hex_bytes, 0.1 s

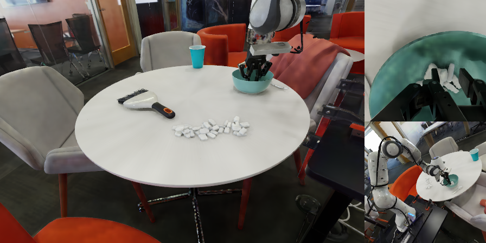R 279 335 773, 0 100 0, -100 0 -8, 33. Camera 371, -4 55 83, 100 7 0

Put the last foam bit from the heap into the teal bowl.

8027FF7B78008008002A1
